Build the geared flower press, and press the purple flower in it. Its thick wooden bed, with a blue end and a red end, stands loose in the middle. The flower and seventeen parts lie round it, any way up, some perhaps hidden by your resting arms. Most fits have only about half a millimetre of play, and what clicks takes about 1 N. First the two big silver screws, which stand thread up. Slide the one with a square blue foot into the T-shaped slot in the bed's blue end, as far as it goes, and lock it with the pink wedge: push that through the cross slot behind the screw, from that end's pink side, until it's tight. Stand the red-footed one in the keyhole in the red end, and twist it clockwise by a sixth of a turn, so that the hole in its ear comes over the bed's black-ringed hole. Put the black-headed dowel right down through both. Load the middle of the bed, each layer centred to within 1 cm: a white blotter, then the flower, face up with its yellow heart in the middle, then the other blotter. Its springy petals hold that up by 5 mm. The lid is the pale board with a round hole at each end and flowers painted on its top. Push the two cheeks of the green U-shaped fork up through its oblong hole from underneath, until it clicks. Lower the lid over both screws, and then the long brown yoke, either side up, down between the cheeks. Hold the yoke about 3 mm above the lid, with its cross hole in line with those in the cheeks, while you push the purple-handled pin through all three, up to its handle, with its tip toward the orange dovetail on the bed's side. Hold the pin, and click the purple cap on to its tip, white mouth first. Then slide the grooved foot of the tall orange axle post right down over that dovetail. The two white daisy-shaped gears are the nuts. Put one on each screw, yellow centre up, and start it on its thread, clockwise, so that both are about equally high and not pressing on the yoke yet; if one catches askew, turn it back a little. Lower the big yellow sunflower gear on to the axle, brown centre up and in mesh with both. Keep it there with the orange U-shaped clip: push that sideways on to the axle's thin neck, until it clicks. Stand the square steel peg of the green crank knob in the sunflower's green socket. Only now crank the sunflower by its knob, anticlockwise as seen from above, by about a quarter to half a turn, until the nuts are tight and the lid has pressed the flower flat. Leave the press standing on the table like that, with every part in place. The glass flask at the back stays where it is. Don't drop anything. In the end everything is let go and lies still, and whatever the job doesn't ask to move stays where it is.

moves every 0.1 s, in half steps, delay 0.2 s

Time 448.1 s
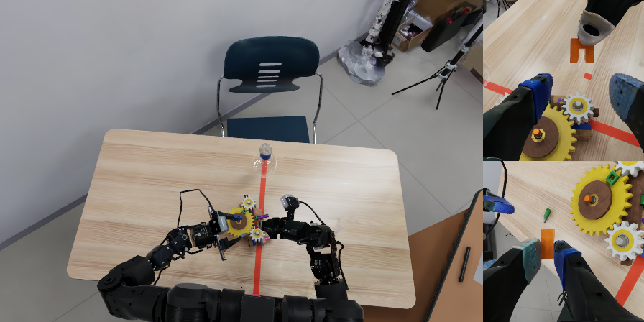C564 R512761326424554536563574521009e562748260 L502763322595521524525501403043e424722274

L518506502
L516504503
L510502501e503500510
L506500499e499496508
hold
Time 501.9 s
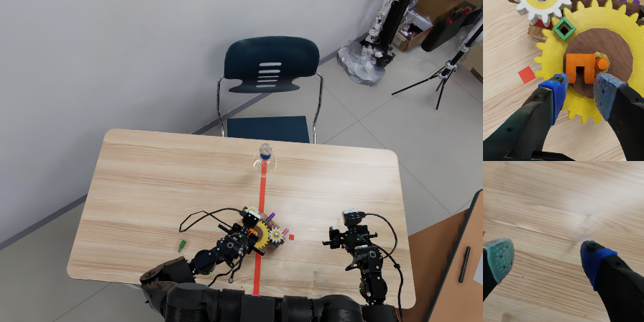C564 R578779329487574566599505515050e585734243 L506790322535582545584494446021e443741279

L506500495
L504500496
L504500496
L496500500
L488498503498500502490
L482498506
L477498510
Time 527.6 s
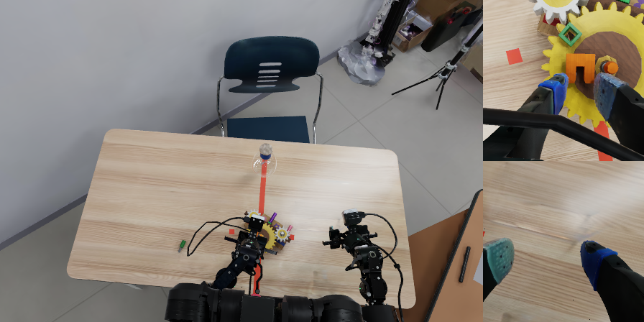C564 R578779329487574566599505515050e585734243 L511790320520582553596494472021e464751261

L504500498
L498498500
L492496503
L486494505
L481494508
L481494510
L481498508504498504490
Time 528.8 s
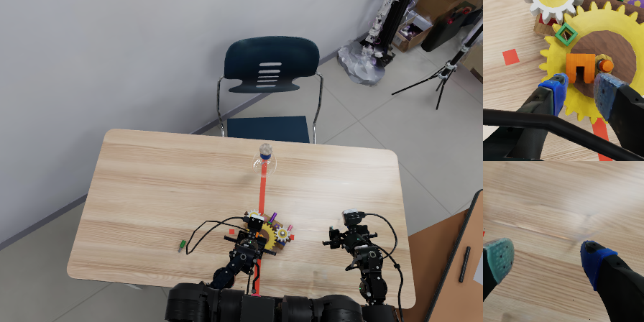C564 R578779329487574566599505515050e585734243 L511789319524582552595492469021e463751261

L494500503
L496500502
hold
hold
hold
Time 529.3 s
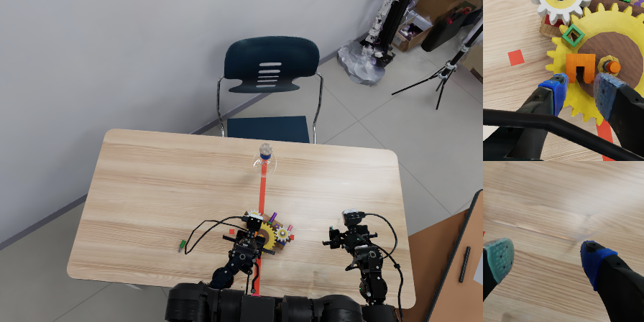C564 R578779329487574566599505515050e585734243 L510789320523582553595493470021e463751261

hold
L506500497498498502490
L512502497
L520502496500498498490
L522502496500496498490
L520502496
L516502497
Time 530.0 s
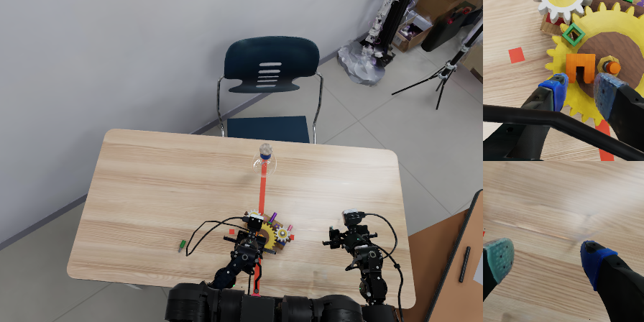C564 R578779329487574566599505515050e585734243 L511790320520582554596495473021e464751261

L512500497
L510498497
L510498497
L510500497
L510500497
L510498497
L508498497
L508500499
L508500497
L506498499
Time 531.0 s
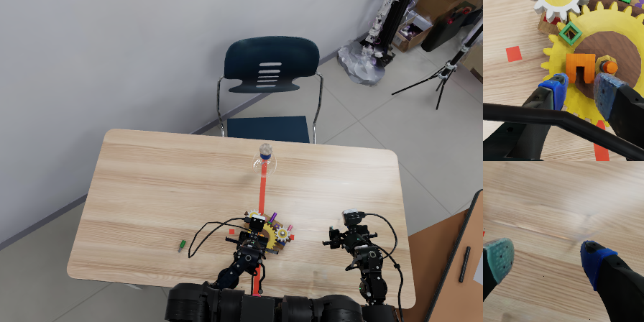C564 R578779329487574566599505515050e585734243 L512790319519582554597495474021e466751261

L504500500
hold
hold
hold
hold
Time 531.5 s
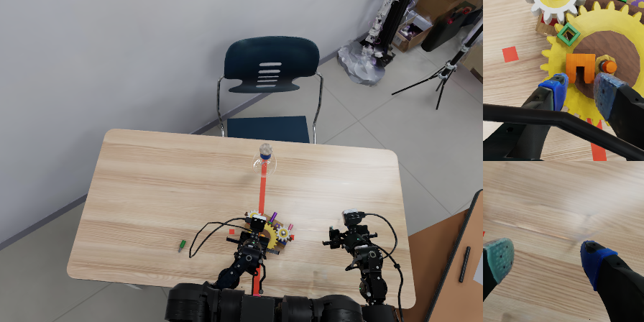C564 R578779329487574566599505515050e585734243 L513790319519582553596494474021e466751261

L494498501
L488498503
L482498504
L474498506500496502490
L472498506500494504490
L474500506501494506490e499500492
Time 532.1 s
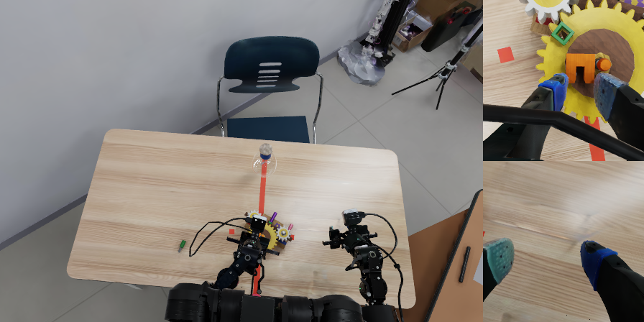C564 R578779329487574566599505515050e585734243 L513789319523582552596492472021e465751261

L480500504500496504490e501500492
L484502501
L486504501
L486504501500496504490
L486502501500496504490
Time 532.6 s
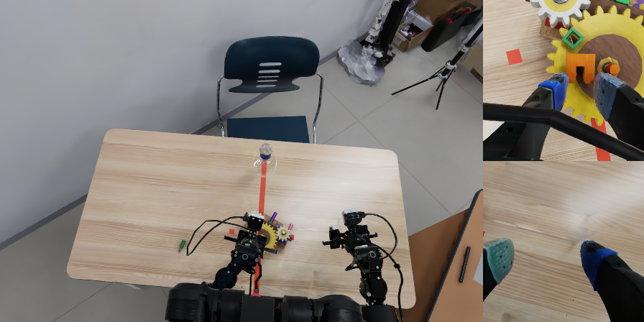C564 R578779329487574566599505515050e585734243 L511789320521582553596493472021e465751260

L490502501
L492502501
L494500503
hold
hold
hold
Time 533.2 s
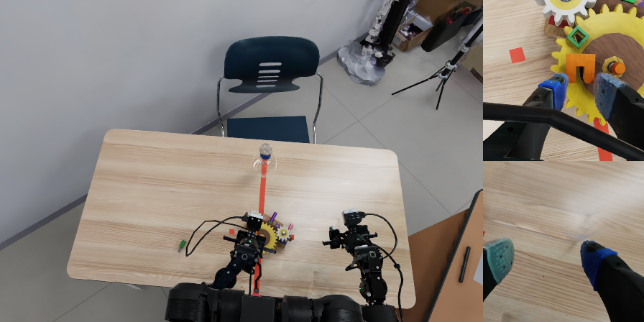C564 R578779329487574566599505515050e585734243 L510789320520582553596494473021e465751260

hold
L506502497500498500490
L514504497502496500490
L518504494
L521504490500498498490
L519504492
L521506492500498498490
L516504495
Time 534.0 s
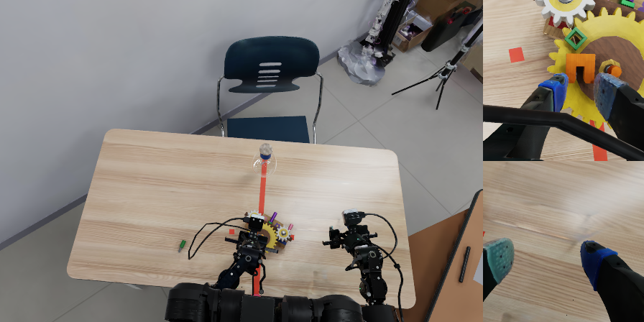C564 R578779329487574566599505515050e585734243 L512789320517581555597495477021e467751259

L512502495
L512502495
L512502495
L512502495
L512500495
L510500495
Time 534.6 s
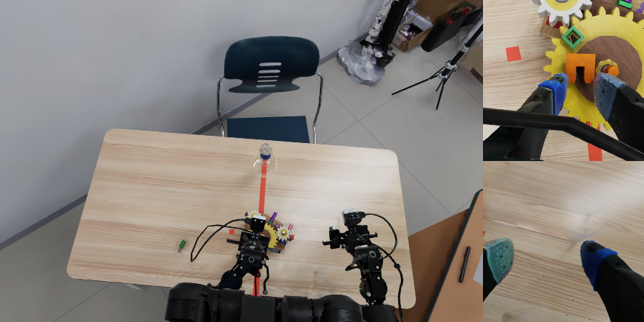C564 R578779329487574566599505515050e585734243 L513790320516581556598495480021e468751259

L510500495
L508500495
L508500495
L506500497
hold
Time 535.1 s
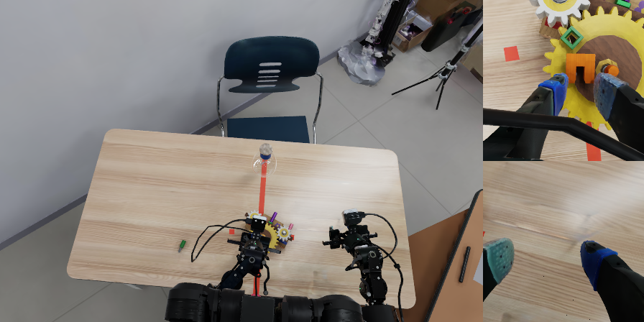C564 R578779329487574566599505515050e585734243 L514790320516581556598495479021e468751259

hold
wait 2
L494498501
L488498503
L482498506
L475496508
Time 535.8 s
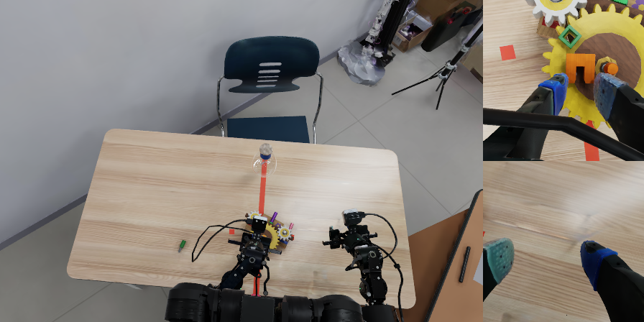C564 R578779329487574566599505515050e585734243 L514790319518582555597493477021e468751259

L471496511502494504490
L473498510503494506490
L477502508503494506490
L479502508503494506490
L481502508500494504490
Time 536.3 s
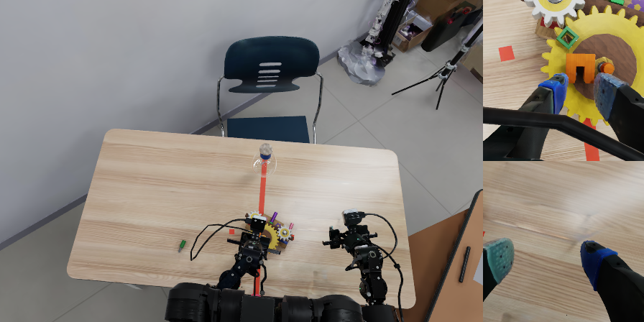C564 R578779329487574566599505515050e585734243 L514789319520581555597492476021e467751259

L481502508500496504490
L481500508503494506490
L484500505502496504490
L494500503
L496500502
hold
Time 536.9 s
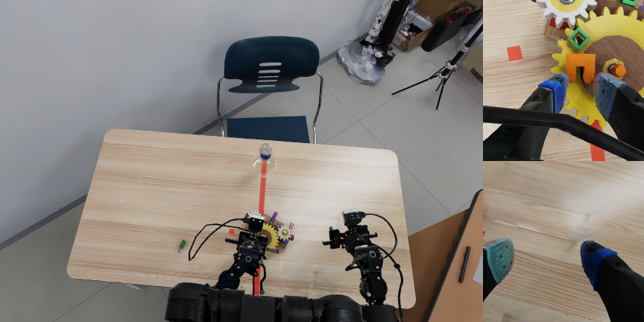C564 R578779329487574566599505515050e585734243 L512789320518581555597494478021e467751259

hold
L506502497
L512502495500498500490
L516502495
L521504492500498498490
L519504492
L521504492
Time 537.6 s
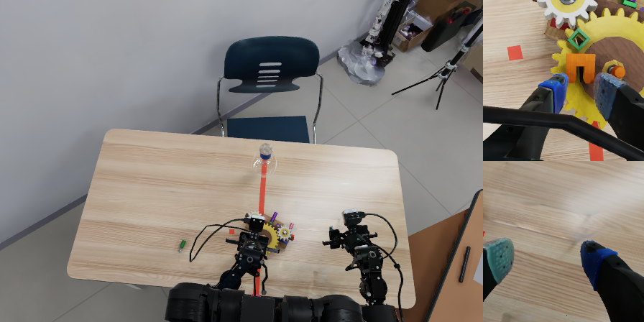C564 R578779329487574566599505515050e585734243 L513789320516581556598494480021e468751259

L516502495500500498490
L512500497e513500491
L510500497e511500491
L512500497
L510500497
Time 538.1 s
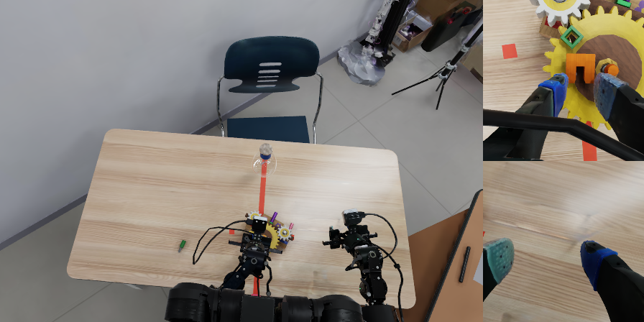C564 R578779329487574566599505515050e585734243 L514790319515581557598495482021e470751258

L510500497
L510498497
L510498497
L510498497
L508500497
L506500497
L506498497
L506498497
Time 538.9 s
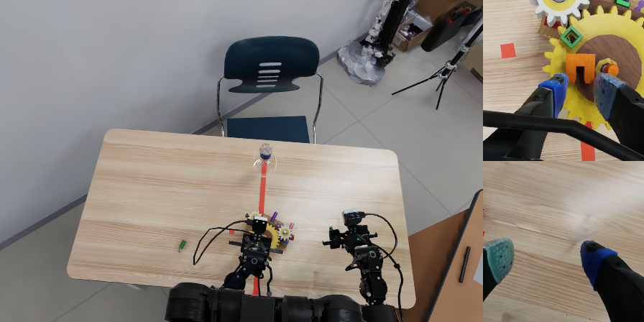C564 R578779329487574566599505515050e585734243 L515790319515581557598494482021e471751257

L504500498
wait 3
L506500499
L514498501
L516496501
L514498501
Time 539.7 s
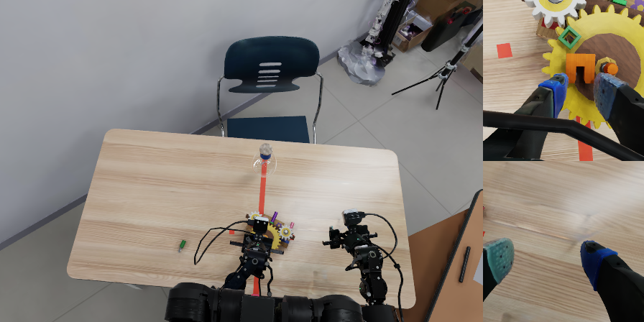C564 R578779329487574566599505515050e585734243 L516790318516581556598494481021e472751257

L508498505
L508498505
L510498503
L510498503
L506498503
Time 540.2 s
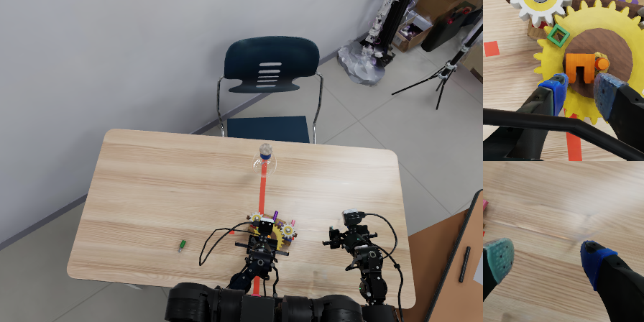C564 R578779329487574566599505515050e585734243 L520790318516581556598493481021e474751258

L502498504
L498498504
L498498504
L498498504
L498498504
L498498504
L498498504
L490498503
L484500501
L478502502
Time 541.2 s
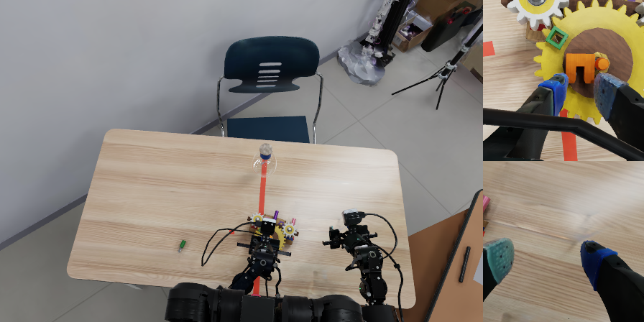C564 R578779329487574566599505515050e585734243 L521790317517581556598493481021e475751258

L476504502
L474504500500496504490
L470506499500494504490
L474506498498494504490
L478506502498492504490
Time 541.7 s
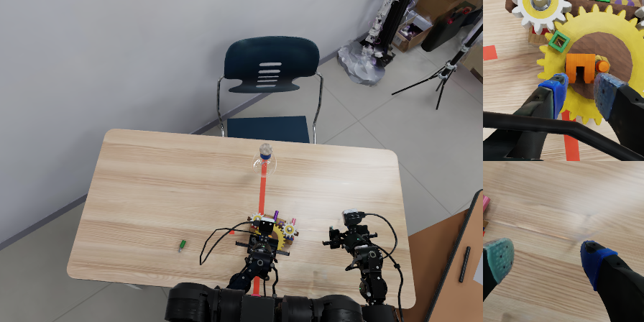C564 R578779329487574566599505515050e585734243 L520789318518580557598492480021e473751257

L484506505500490504490
L484506503500492504490
L486506499498494504490
L486504501
L488504501
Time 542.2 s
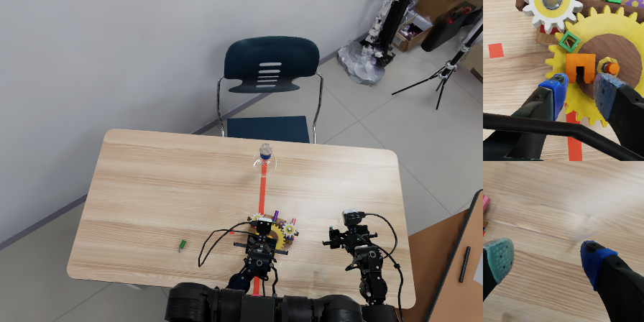C564 R578779329487574566599505515050e585734243 L518789319516580558598493483021e473751257

L488506499
L490506499
L492504499
L496502500
hold
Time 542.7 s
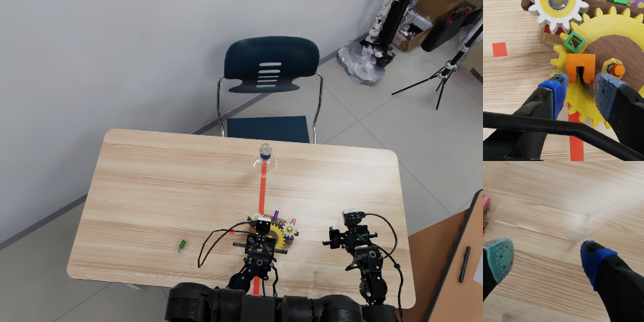C564 R578779329487574566599505515050e585734242 L518790319514580558599494485021e473751257

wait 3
R481502492510492505530 L504488502500514500490
R465502485521486510530 L510478503500528502490
R439512467534474519517 L519466508502548502490
R418514459546464526500 L527460512502562502490
R415520451549462528500 L525474514504564504490
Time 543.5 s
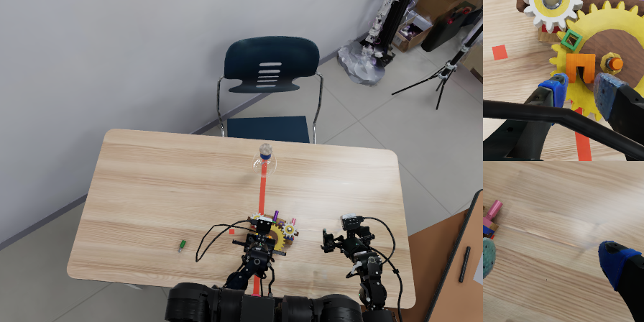C564 R571778328473559576596507528079e583734239 L519787318524582552594494466021e470751261

R418518455549462528500 L525488516504564504490e456490570
R414516455549462530500 L523510512502564504490e458486570
R416518455549462530500e498524542 L518526519505564506490
R437512471538470523500e502522550 L511528515503548506490
R458516480525480512500 L509524509500532504490
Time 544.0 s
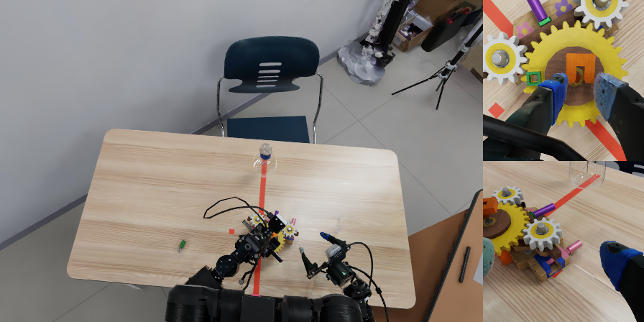C564 R549780317436507577577507563079e578737235 L523787320548582531558496419021e463750273

R486504495514494505500 L504514504500518502490
R494504501 L502504502
L502498502
hold
hold
